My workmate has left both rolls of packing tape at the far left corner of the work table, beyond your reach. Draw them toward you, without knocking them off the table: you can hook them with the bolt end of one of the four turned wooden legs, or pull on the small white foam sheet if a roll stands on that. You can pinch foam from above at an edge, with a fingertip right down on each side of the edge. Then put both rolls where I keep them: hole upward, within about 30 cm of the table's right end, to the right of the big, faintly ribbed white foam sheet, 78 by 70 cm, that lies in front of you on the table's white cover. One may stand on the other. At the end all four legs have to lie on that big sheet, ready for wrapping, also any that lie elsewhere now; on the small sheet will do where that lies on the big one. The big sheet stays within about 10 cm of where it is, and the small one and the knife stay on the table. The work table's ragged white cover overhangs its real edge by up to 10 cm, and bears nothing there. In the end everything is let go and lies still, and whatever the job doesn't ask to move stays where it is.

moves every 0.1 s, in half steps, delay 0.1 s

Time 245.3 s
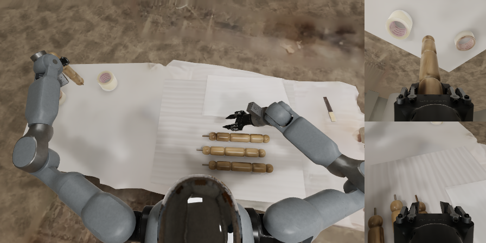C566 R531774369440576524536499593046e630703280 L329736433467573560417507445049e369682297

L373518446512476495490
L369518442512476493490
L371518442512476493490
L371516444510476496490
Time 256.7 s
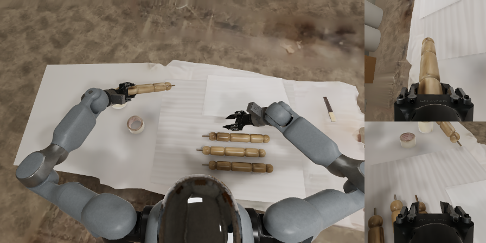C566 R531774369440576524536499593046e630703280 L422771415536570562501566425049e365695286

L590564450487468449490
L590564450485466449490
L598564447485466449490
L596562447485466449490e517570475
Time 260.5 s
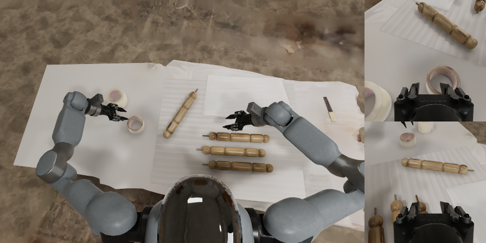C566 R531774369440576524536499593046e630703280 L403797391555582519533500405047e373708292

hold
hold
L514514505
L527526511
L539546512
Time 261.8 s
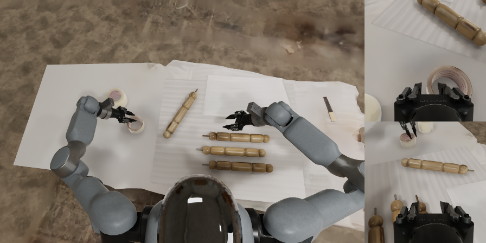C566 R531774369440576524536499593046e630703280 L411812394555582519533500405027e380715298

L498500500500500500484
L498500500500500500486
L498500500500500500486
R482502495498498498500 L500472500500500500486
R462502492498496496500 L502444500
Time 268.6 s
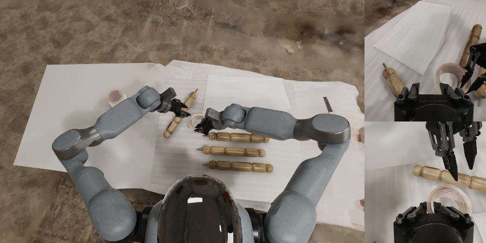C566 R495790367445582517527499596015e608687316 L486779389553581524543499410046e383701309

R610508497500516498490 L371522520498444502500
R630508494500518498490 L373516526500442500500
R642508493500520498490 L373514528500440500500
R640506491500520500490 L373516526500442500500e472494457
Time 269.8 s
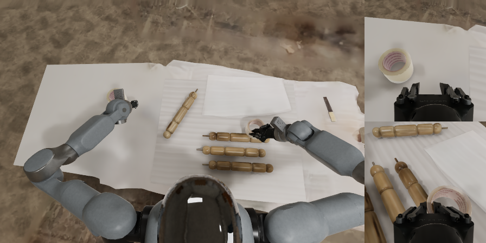C566 R569793362454582535560499580015e637680271 L406787407491582557599499517046e368697291

R650510497500522498490 L365518531500440500500
R650510497500522498490 L367516530500440502500e529538527
R648508495500522498490 L395512521498454502500e527536523
R652510493500522498490 L425512514498466500500
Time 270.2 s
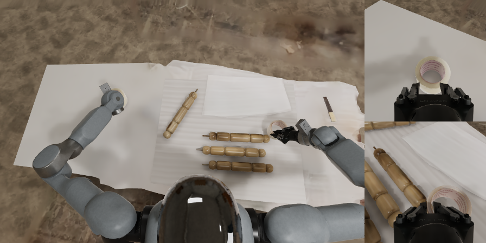C566 R596794362459582541570499571015e639680260 L382790413469581549584500554046e372701295

R652510493500522498490 L458506506500482500500
R654510491498522498490 L484504503
R652510491498522498490 L496500500
R654510491500522498490e500514494
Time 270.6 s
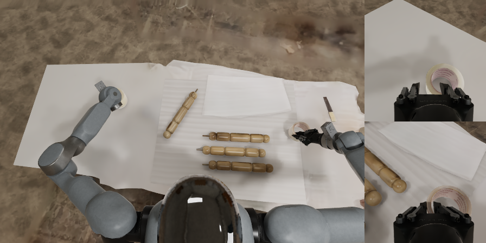C566 R627795361466582547580499560015e640681256 L374791415463581545578500563046e374704297

R652520489500522498490e498524506
R648530491500522498490
R600556493498514498490
R558576495498508498490
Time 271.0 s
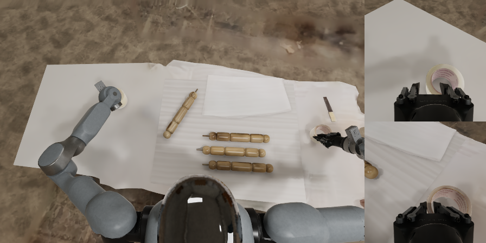C566 R653801360472581551587499549015e639685259 L374791415463581545578500563046e374704297

R522568493
R516546491
R514520495500502498532
R508508496500502498532
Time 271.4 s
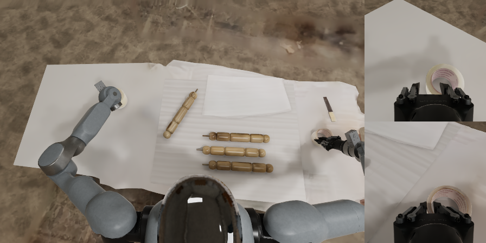C566 R654810359472582551587499549017e638690265 L374791415463581545578500563046e374704297

R506504494498502498527
R504502496498500500510
R504502496
R506502498
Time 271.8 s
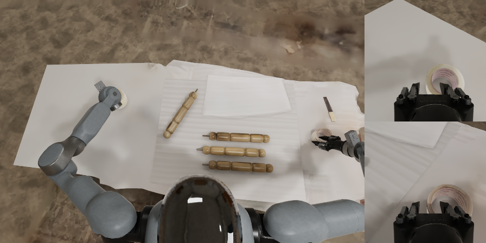C566 R654811359472582551587499549045e637690266 L374791415463581545577500563046e374704297

R504502498
hold
hold
hold
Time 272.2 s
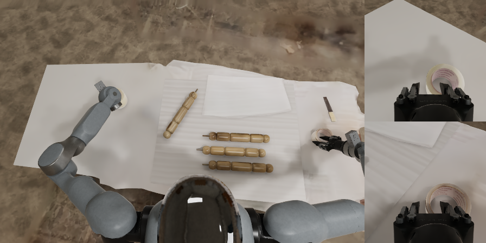C566 R655811359473582550587499549046e638690265 L374791415463581545577500563046e375704298

hold
R500480498 L492514510
R500460496 L485528521
R504428498 L475546527
R502408498 L469558530
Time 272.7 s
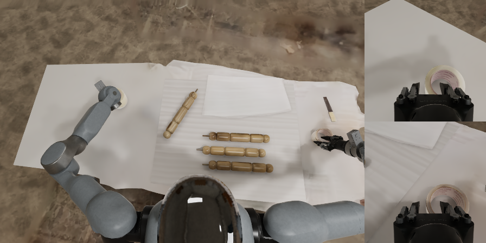C566 R656806358473583550587499549046e638687262 L373794418464581546578499563046e376705299

R500400502 L477554515
R498404500 L486544501
R498426502 L494530498
R500446504 L500524500
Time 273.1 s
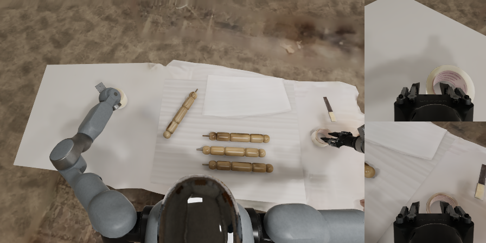C566 R656789356473582550588499548046e640681253 L370804420464582545577500563046e381709303

R498474502 L498512502500500500460
R498488502 L500504500500500500460
L500500500500500500465
L502500500500500500481
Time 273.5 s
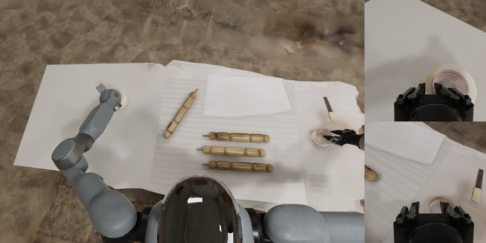C566 R656784357473582550587499549046e640679250 L369806420464582545577499563020e381710303

L502500502500500500481
L502500502500500500481
R470496501500496500500 L502472500
R440494503500492500500 L504446500500502500490
R394490507502484500500 L546428498502520500490
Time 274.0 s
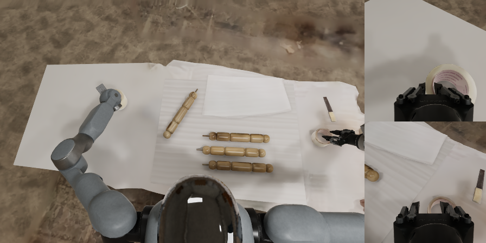C566 R653784357472582550587499550046e640679249 L370805419464582544577501563020e380709302

R370486508502480500500 L588428494504538500490
R352484507500478502500 L627456482502552500490
R352482507500478502500 L639474477502556498490
R352484507502478502500 L639482471502556498490e478496467
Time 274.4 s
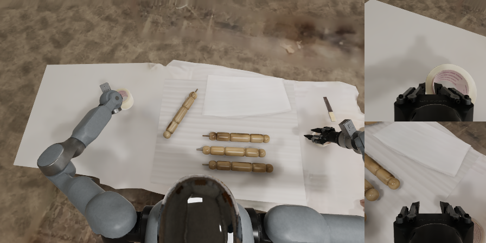C566 R629782358467583546580499560046e640678246 L386795416476582552591501541020e373703296

R354484507502478502500 L635484469502556500490e483498473
R352484505500478502500 L637482469502556498490
R350484507500476502500 L635480471502556498490
R350484507500476500500 L631480472502554498490
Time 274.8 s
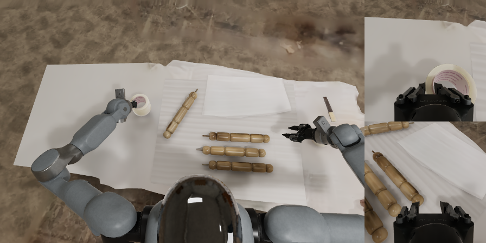C566 R602779359460582541571499571046e640679249 L412793409499582557600501502020e370702292

R354484505500478500500 L631478474502554498490
R352482505502478502500e496534544 L631478472502556498490
R354484505502478502500e492542550 L631480472502556498490
R350488501500478502500 L633480472502554498490
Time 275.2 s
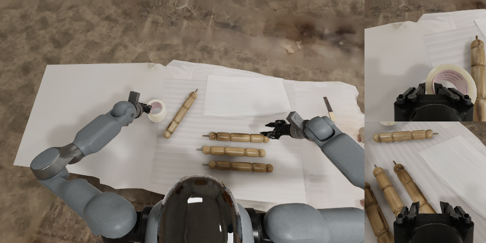C566 R574776361456582535560498580046e639683257 L438791402521582553593500463020e371700293

R352488503500478502500 L633480472502554500490
R352484505500476502500 L631480472502554500490e529476553
R356484505500478502500 L631480472502554498490e535472560
R356482507502478502500 L625480476502554498490
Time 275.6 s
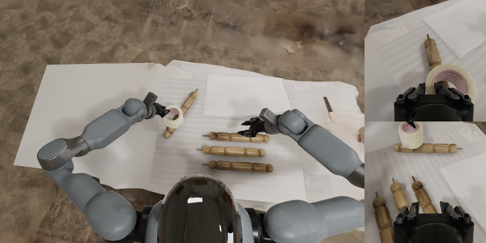C566 R546774361451582527547499588046e636690272 L464789395540582540571500430020e376698302

R356484503500478502500 L623482476502554500490
R358484505500478502500 L619482476502552500490
R362484507500480500500 L617482478502550498490
R398490507500484498500e448468593 L587486486502536500490
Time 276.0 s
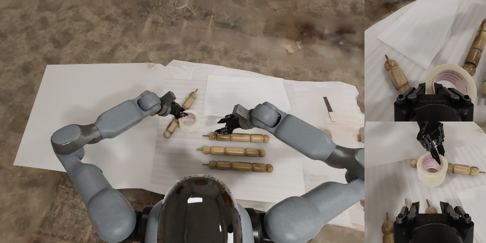C566 R514770362446582519533500595046e626694292 L493787387554582519535499406020e386694315

R430494505502488498500 L560488493502526500490
R470500505 L526490501502512500490e523478523
R488502501 L508492508e509482512
L500494508
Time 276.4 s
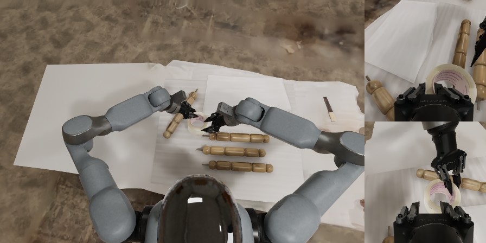C566 R505769363445582517527498596046e620691302 L500786385556582514525500403020e393692321

L504494504
L504492504
L504492504
L504492504
L502494504
L502496502
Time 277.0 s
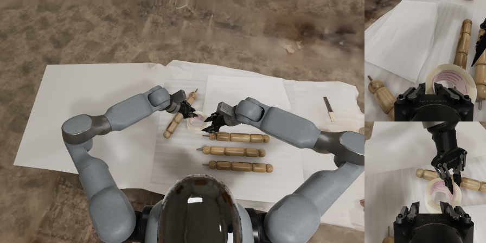C566 R505770363445582517528499596046e620691303 L500786386555582514525500403020e393691321

hold
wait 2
R480504505
R460506510
R446530511
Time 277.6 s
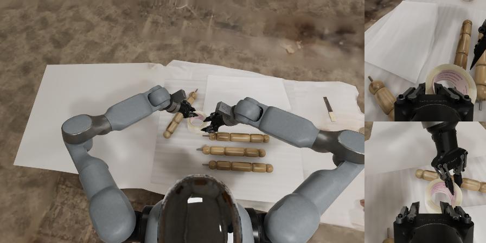C566 R501770364445582517528499596046e618692305 L500785386556582514525500403020e393691321

R445554515
R466566504e464506534
R488558501e477492523
R504542504
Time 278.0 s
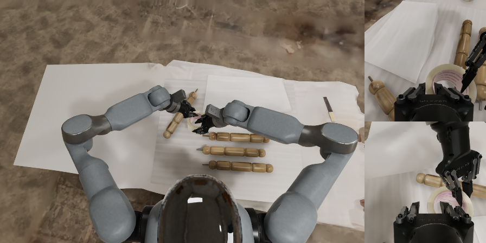C566 R494780365445582517528499596046e611693312 L500785386556582514525500403020e393691321

R502530502
R500514500500500500460e493480512
R500506500500500500460e493468514
R502498504502498500464
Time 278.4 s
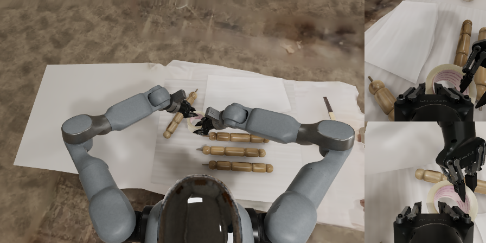C566 R494785365445582517528499596028e610692313 L500785386556582514524500403020e393691321

R502500500500500500480 L496504502
R502500500500500500481 L496504502
R502498500500500500481 L496504502
R500498500 L496504502
L496502502
L496502502
L496502502
L496502502
L496502502
L496502502
L496502500
L498502500
L498502500500500500527
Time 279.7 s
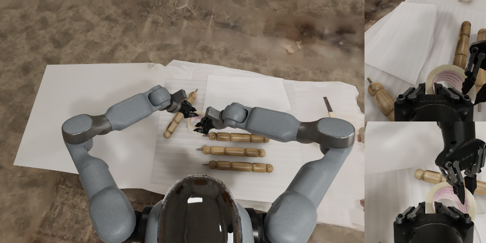C566 R494785366445582517528499596020e609689314 L501785386556581514524500403020e393691321

L498502500500500500527
R500502498500500500482 L498502500498500500523
R496498500500500500482 L508500492498502498507
R496498500500500500482 L510498492
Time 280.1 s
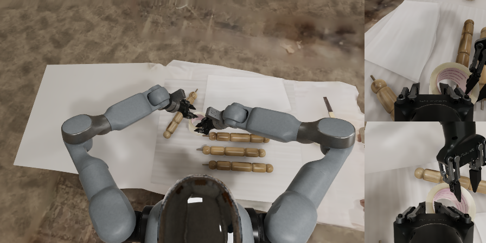C566 R495785365446582517528499596019e609689314 L499785387555582515525501403045e393691321

R496496502 L508498492
R496496502 L506500494
R498498502 L504500496
L496480496
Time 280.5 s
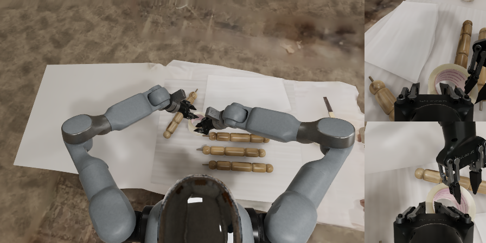C566 R494785365446582517528499596019e609689314 L500785386556582515525500403046e392691321

L488462497
L478432499
Re491468512 L472414495
R526500495500502500490e510462498 L472406493e469440481
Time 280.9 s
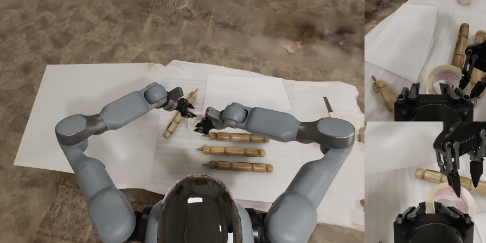C566 R494785365445582516528499596019e610689314 L497776385556582514525500403046e389687319

R556504489502504498490 L474410493e473438483
R595508475500510500490 L478436493
R614508464498514500490 L484456495
R626508462498516500490 L492480494
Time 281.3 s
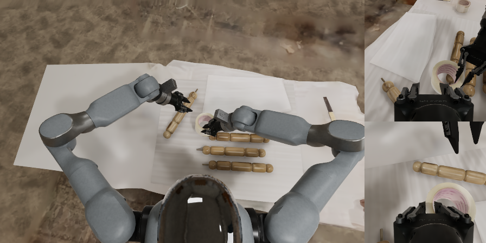C566 R507785363446582520532498595019e617684307 L492761384556581514525500403046e384677316

R624506460498514502490 L496492500e504468504
R624506458498514502490 Le508464506
R626508462498514500490 L496500504
R624506462498514500490
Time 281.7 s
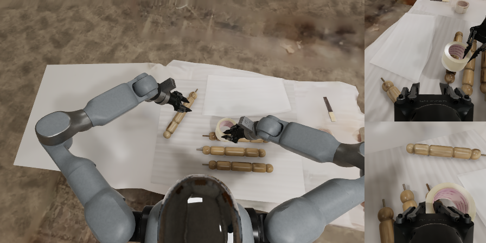C566 R532786356449582524541498591019e631681287 L491759384556581514524500403046e384672315

R624506462500516502490
R624506462500516502490e534500378 Le510468506
R624508460498516502490e524502383 Le512460507
R624506466498516502490 L496498504
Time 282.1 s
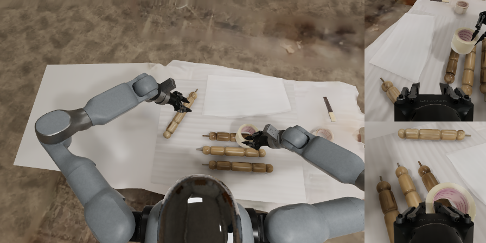C566 R560787348451582529550499587019e639679263 L491759384556581514524500403046e385670316

R629508468500518502490 L498500500
R629508468500518502490
R628510462498516500490 Le512466505
R628510464498516500490 Le514462507
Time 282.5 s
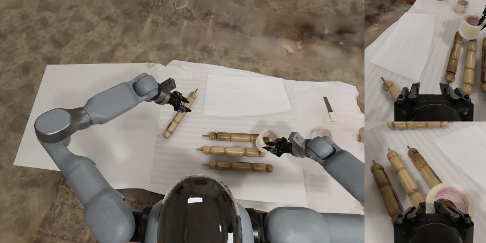C566 R582788342454582534557498582019e640677246 L491759384556581514524500403046e385668316

R628508466500518502490
R630508466500518502490
R630510464500516500490
R630512464500516500490e497478480 Le514470505
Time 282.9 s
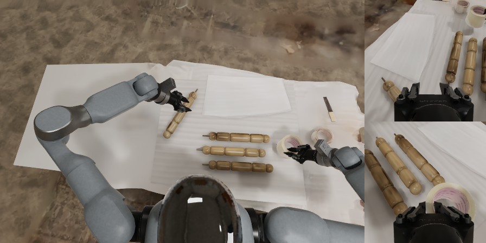C566 R607789336457582538565499576019e639676235 L491759384556582514524500403046e386664317

R630512464498516500490e498478492 Le516466507
R632512460498516500490
R632508464500518500490
R628524464500518500490
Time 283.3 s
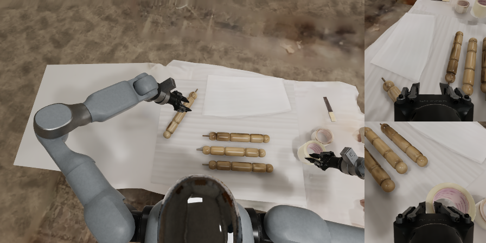C566 R632790329461582542572499570019e639673233 L491759384556581514524500403046e388660317

R624538464500516500490 Le512476505
R581560474498510500490 Le514472505
R543574486498506500490
R510562494
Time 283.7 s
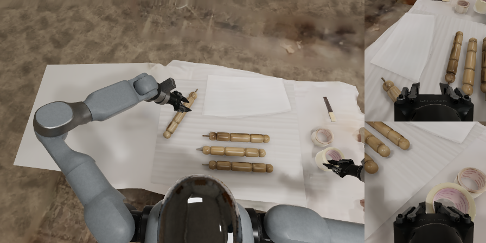C566 R651798324464582545577498564019e640675238 L491759384556581514524500403046e389658317

R506544494
R508520494500502498528
R506512494500502498528 Le512480505
R504506492498502500524 Le512480503
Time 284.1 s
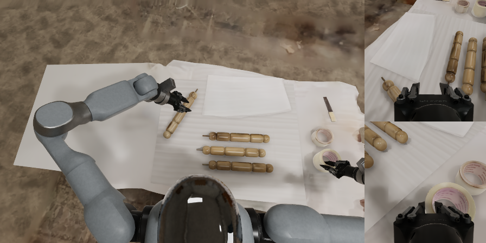C566 R652805325465582545577498564030e640677245 L491759384556581514525500403046e389657317

R500504492498502502508
R500504494
R500504494
R500504496
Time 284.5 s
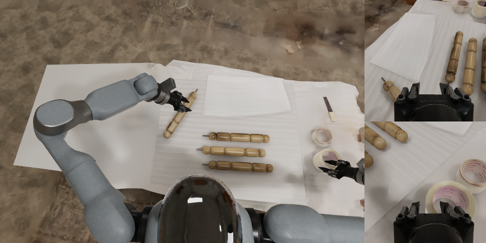C566 R652805324465582545577499563045e640677245 L491759384556582514524500403046e390655318

hold
hold
hold
hold
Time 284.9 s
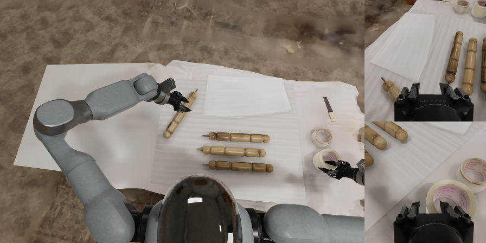C566 R652805323464582545578499563045e640677244 L491759384556581514524500403046e390655318

hold
R502480500
R502460498
R504430496
R502412496
R502402500
